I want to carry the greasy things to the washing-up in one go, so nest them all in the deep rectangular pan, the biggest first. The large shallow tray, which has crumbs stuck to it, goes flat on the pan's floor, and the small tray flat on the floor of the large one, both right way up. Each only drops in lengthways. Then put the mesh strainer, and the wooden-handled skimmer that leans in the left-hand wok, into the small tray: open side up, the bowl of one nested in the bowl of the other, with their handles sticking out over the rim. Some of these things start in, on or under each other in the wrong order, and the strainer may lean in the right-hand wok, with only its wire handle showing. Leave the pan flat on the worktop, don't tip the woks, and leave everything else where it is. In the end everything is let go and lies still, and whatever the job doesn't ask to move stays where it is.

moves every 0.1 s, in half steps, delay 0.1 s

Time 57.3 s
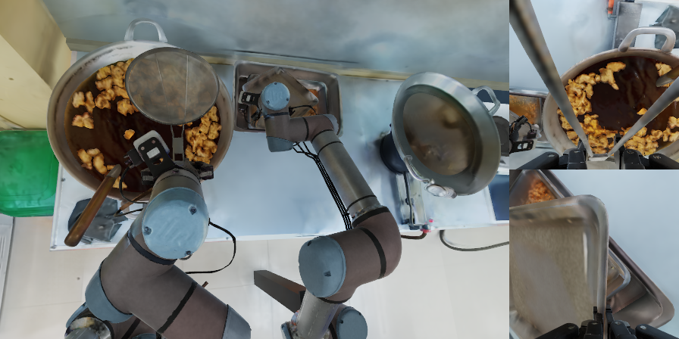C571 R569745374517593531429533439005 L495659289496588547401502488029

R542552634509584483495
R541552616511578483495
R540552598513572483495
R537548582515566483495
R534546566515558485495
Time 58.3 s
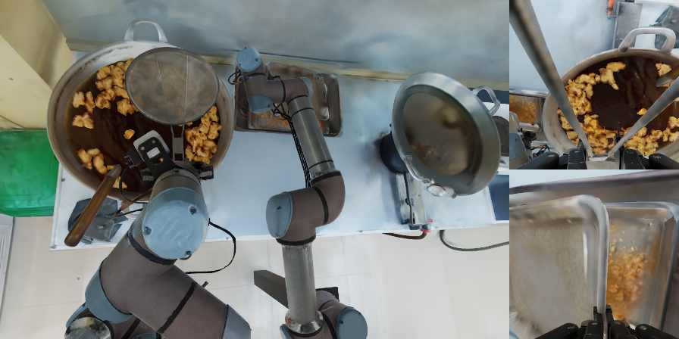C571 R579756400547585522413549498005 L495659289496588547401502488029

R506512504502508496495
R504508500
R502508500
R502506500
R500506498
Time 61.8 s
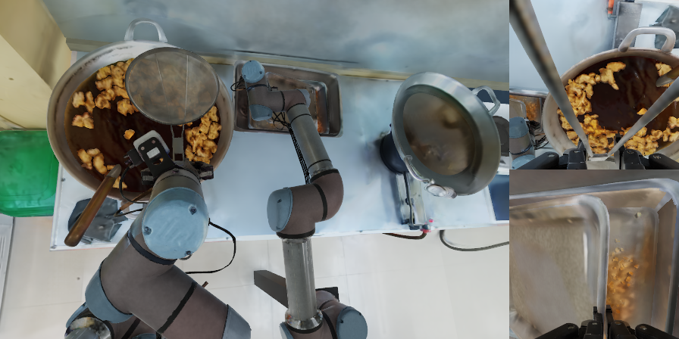C571 R580778401538590521408539502005 L495659289496588547401502488029

R494550498499500510495
R494544498498500508495
R494546496499500510496
R494550496499500510496
R496542496498500508496
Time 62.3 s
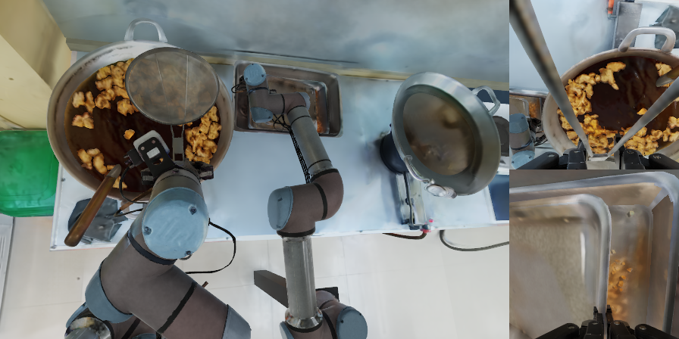C571 R579784401534592522406534502005 L495659289496588547401502488029

R496542496498500508496
R496542496498502508495
R496542496498502508495
R496540496498502508495
R498536496498500508494
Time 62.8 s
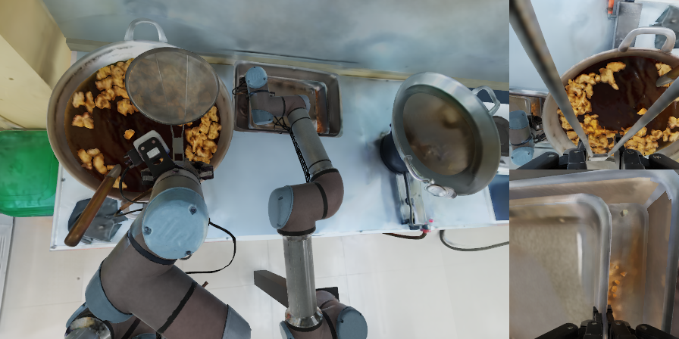C571 R578788401530593522405530502006 L495659289496588547401502488029

R498530496
R500524496
R500520498
R500516498498500500518
R502514498498500500518
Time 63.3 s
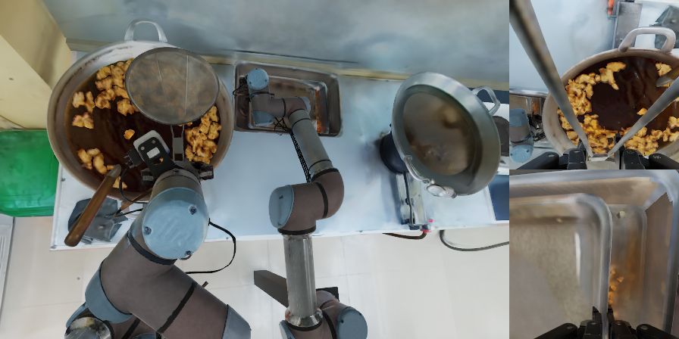C571 R578791401527594522404528502007 L495659289496588547401502488029

R502512498500502500518
R502510498500502500518
R502508498500502500507
R502506498
R500506498
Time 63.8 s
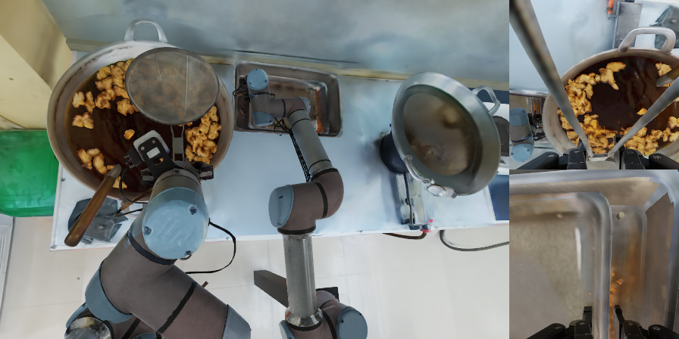C571 R578792401527594521404528503025 L495659289496588547401502488029

hold
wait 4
R498490498
R496484496
R492462494
R490438493
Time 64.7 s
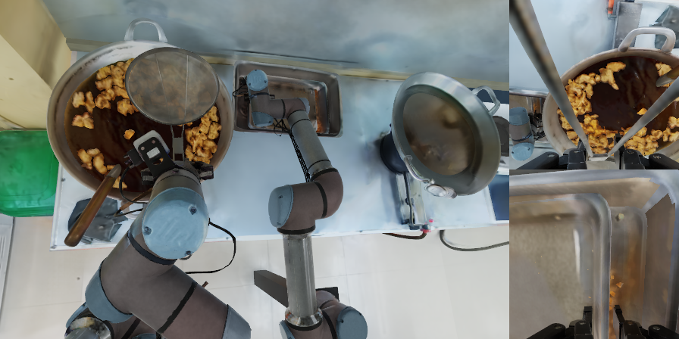C571 R578792400528594521404528503025 L495659289496588547401502488029

R490400495
R492374494
R494356496500500500540
R496346496500500500540
R496364500500500500540
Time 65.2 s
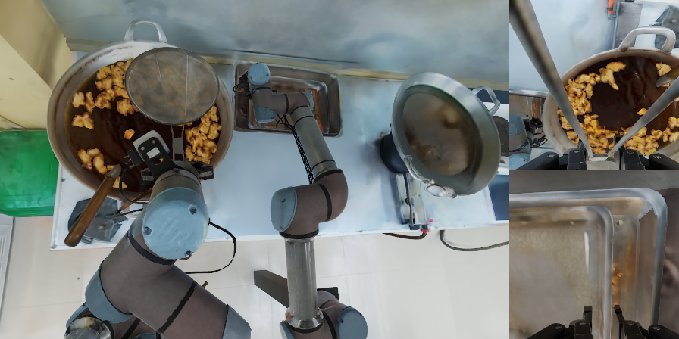C571 R577777399528594521404528503025 L495659289496588547401502488029

R498388500500500500540
R498422500502500500540
R500450500502500500531
R500468502502500500522
R500480502502500500522
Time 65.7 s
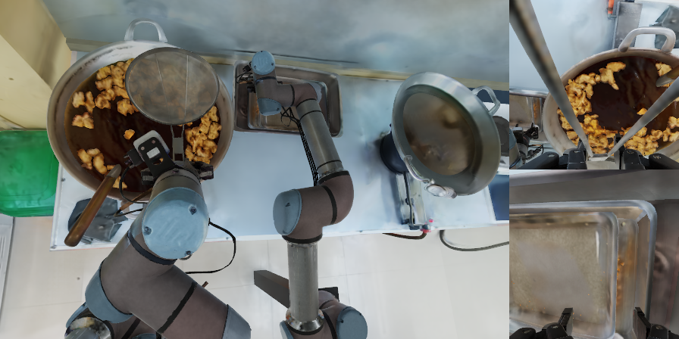C571 R577765399528594521404528503079 L495659289496588547401502488029

R500486502500500502508
R498490502
R498492502
hold
hold
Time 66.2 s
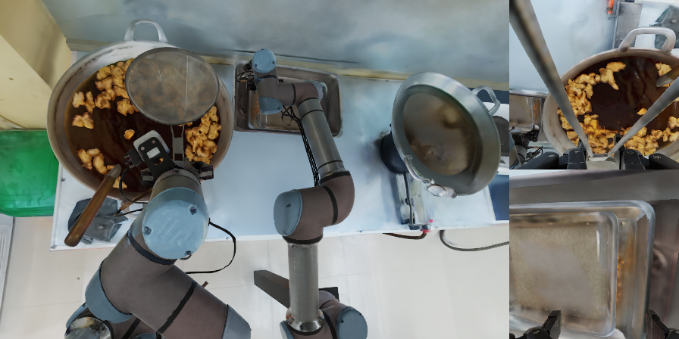C571 R576763399527594521404527503088 L495659289496588547401502488029

hold
hold
R502504500
R502504498
R500504498
R500504498
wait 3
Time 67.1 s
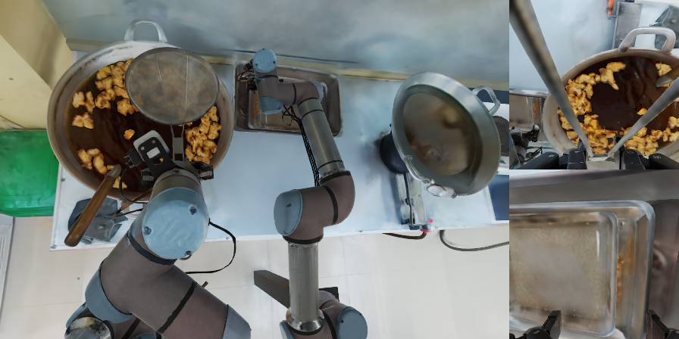C571 R576763399527594521404527503088 L495659289496588547401502488029

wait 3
R512490501
R552464503498500502500
R612424499496498506500
R686378491495498510500
R757330473493498516500
R719356473493498514500
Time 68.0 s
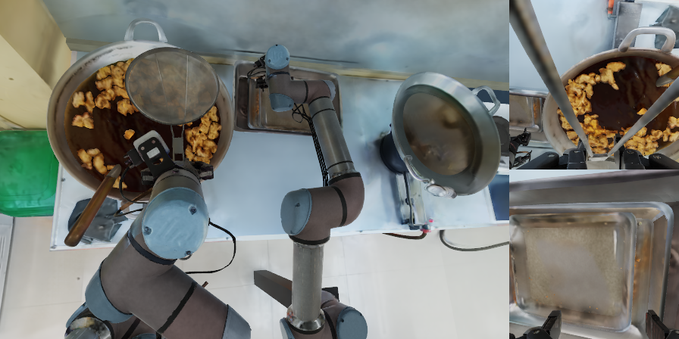C571 R588755399525595520403525502088 L495659289496588547401502488029

R763326444493498518500
R695372452495498514500
R745336417497498518500
R688374431499498514500
R740334385501498518500
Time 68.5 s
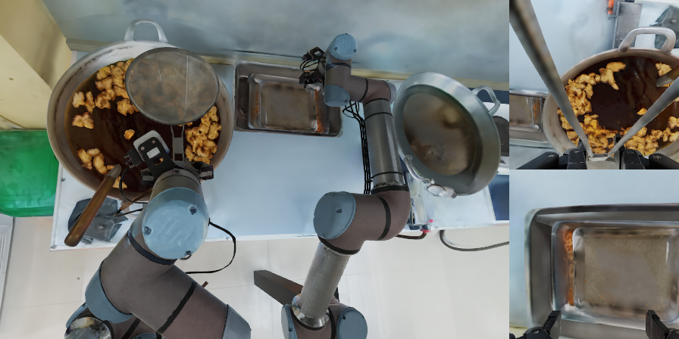C571 R627729391516597517401516500088 L495659289496588547401502488029

R683372407501498514500
R728334356505498518500
R673374383505498514500
R708340331509498515500
R656378364507498512500
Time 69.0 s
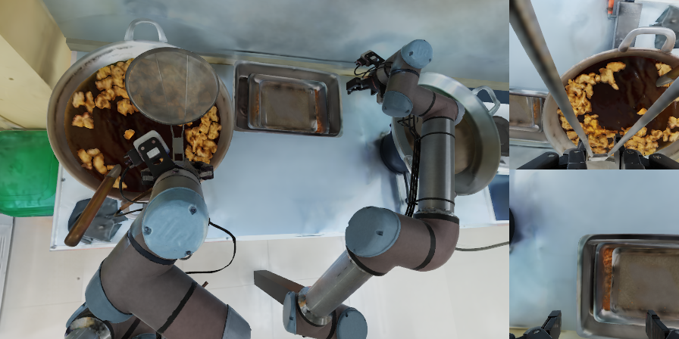C571 R657707374508598519400509499088 L495659289496588547401502488029

R679352313511496515500
R631388352509498511500
R645366305515496513500
R605400347513498509500
R611384305517496509500
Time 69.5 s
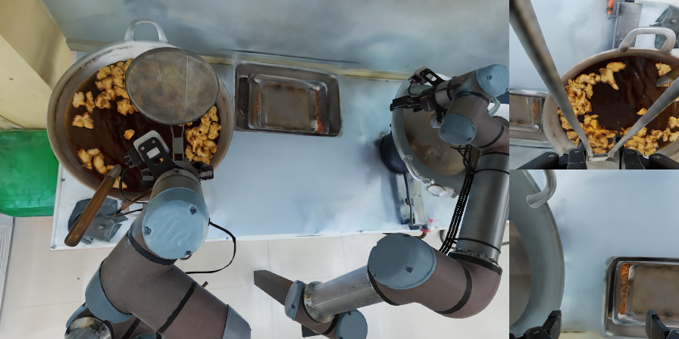C571 R681687349502597525400502498088 L495659289496588547401502488029

R605378277521496509500
R579402317516498507500
R568402304520498505500
R551412311520498503500
R537420317522498501500
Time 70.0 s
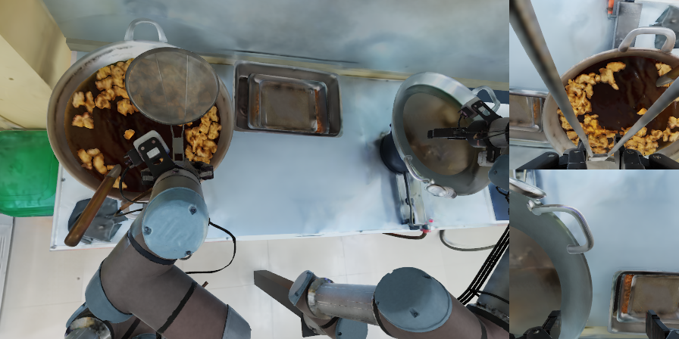C571 R694671320498594534400499497088 L495659289496588547401502488029

R524434338520498499500
R513452377516498499500
R507470419510498499500
R503484454506500500500
R501494476
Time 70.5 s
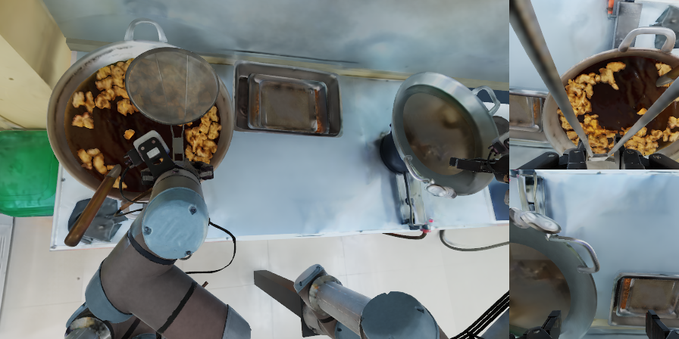C571 R697662301498591541400500496088 L495659289496588547401502488029

R501498490
R500500496
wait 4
L508500506
L527500522
L561502548498498500490
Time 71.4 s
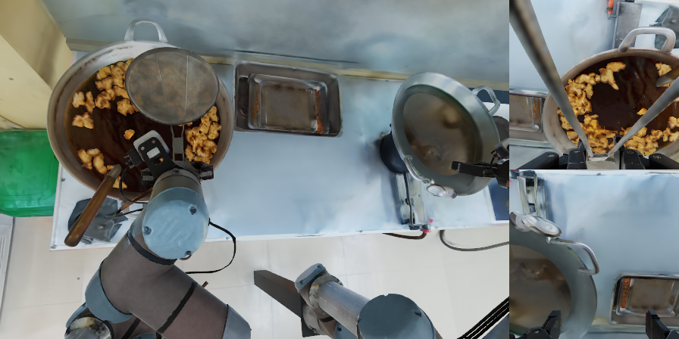C571 R697662299498591542400500496088 L495659289496588547401501488029

L603506580
L649518611498496500490
L695534639498494500490
L663532614
L696550624498494500490
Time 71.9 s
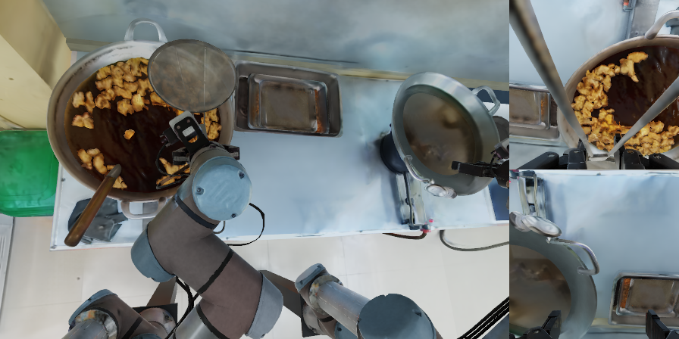C571 R697662299498591542400500496088 L514662303495589546401501486029

L730574632498494500490
L691564607
L729594614498496500490
L673576582
L714608589498496500490
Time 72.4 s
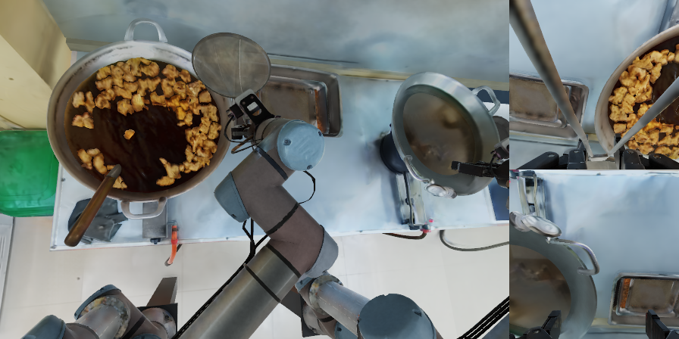C571 R697662299498591542400500496088 L541670319494589545401501484029

L750642591498494500490
L709622574
L739658570500494502490
L677622547
L703654542
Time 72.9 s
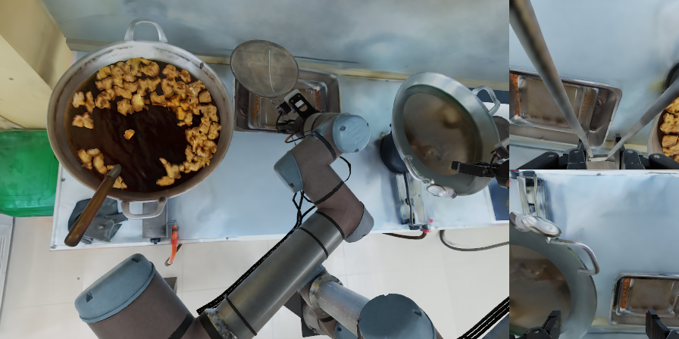C571 R697662299498591542400500496088 L573688331492589544402501481029

L720682535502496502490
L680652525
L689672517
L681680507502496502490
L674682498
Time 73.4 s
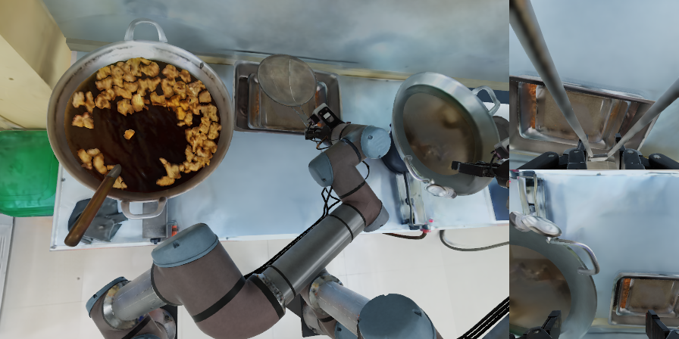C571 R697662299498591542400500496088 L605714337491589545402500479029

L654670493
L618634491
L576590491
L544554495
L522528497
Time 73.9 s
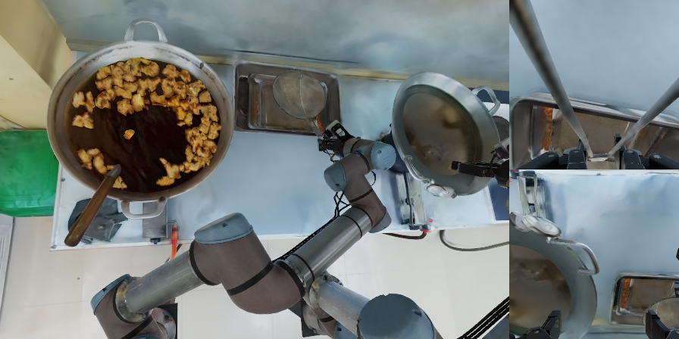C571 R697662299498591542400500496088 L623735336489589545402499478029

L512514499
L506508500
L504504500
hold
hold
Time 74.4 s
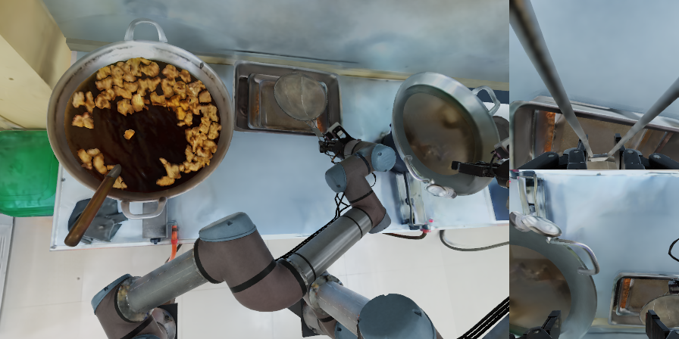C571 R697662299498591542400500496088 L625737336489589545402499478029

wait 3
L498506500500498500490
L498512500502498498490
L498524500
L498536498504498498490
L498542498506498498490
L498536498
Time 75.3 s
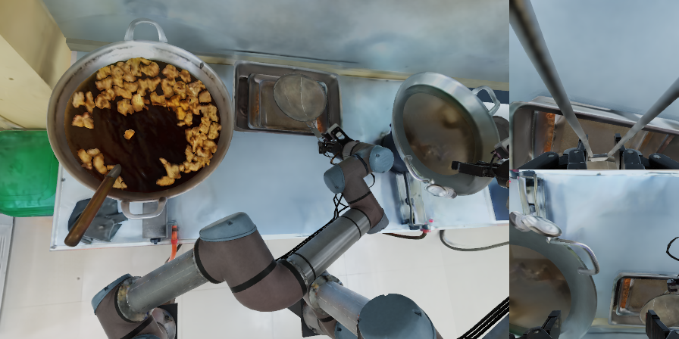C571 R697662299498591542400500496088 L625739336490588546403500478029

L498540498
L498540498
L498544498
L498544498
L498546500
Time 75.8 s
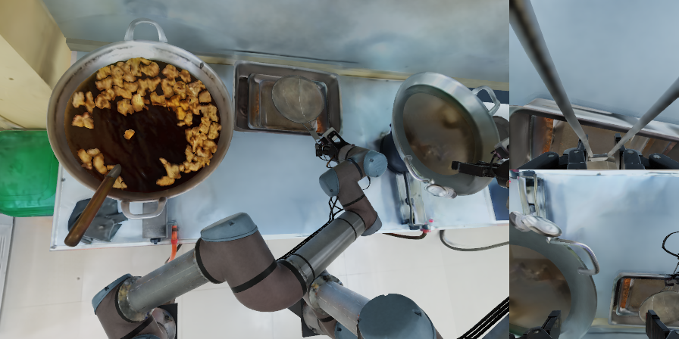C571 R697662299498591542400500496088 L625745336490587548403502477029

L498548500
L498550500
L498546500
L498546500
L498548500
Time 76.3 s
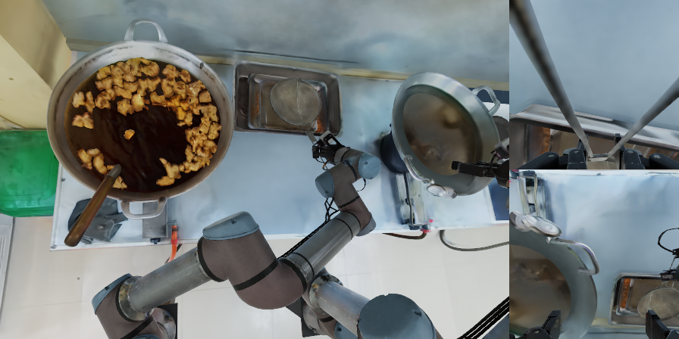C571 R697662299498591542400500496088 L625752336490587548403502477029

L498548500
L498542500
L498542500
L498544500
L498542500
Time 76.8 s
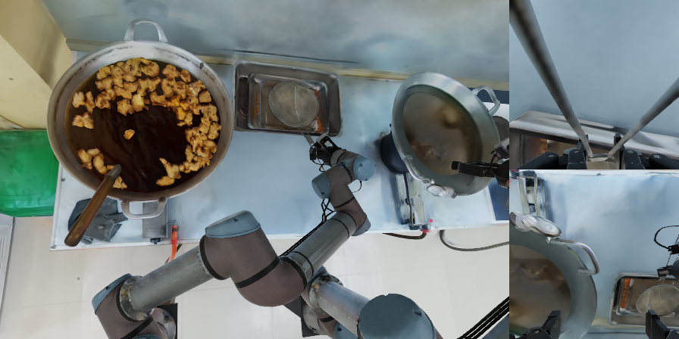C571 R697662299498591542400500496088 L625758336490587548403502477029

L498540500
L498532498
L498526498
L498518498
L498512500
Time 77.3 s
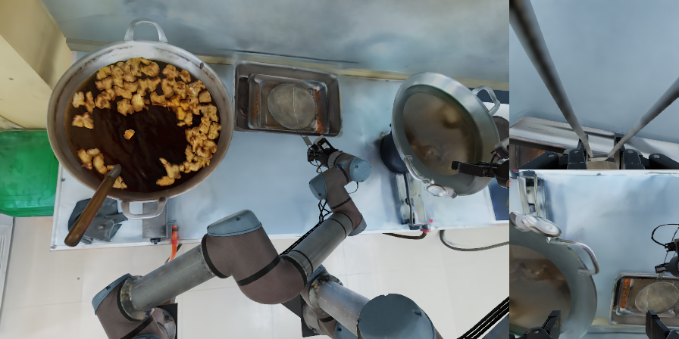C571 R697662299498591542400500496088 L625763336490587548403502477029

L498506500500498500538
L498504500500498500538
L498502500500498500538
L500502500500500500538
L500502498500500502537
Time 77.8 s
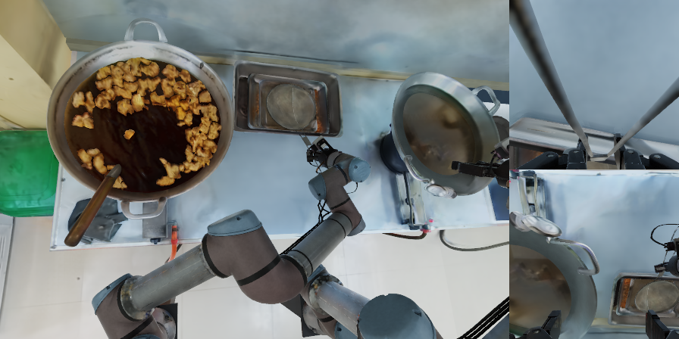C571 R697662299498591542400500496088 L625764336490587548403502476038

L500502498500500502522
L500502498500500502508
hold
hold
hold
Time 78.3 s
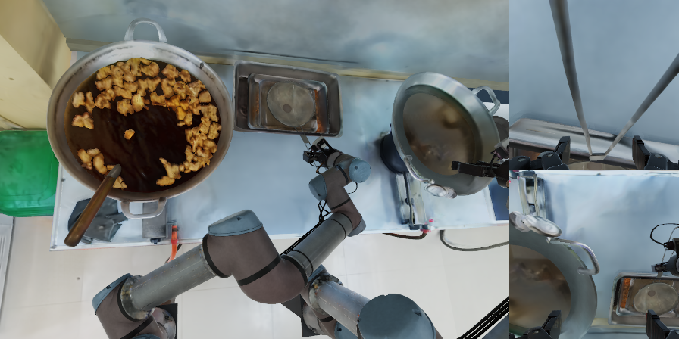C571 R697662299498591542400500496088 L625764335489587548403501476067

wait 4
L500492502
L500486502
L500460502
L500436500
L500400500
L500372500
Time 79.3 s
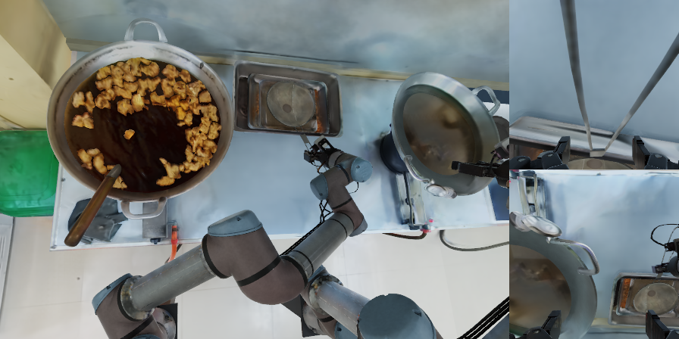C571 R697662299498591542400500496088 L625760335489587548403501476067

L500380500
L500392500
L500424500
L498450500
L500470500
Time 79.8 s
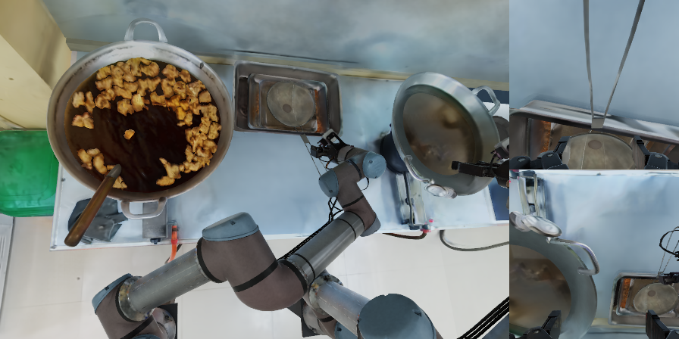C571 R697662299498591542400500496088 L625746335489587548403501476067

L500482500
L500488500
L500492500
L500494500
L500496500
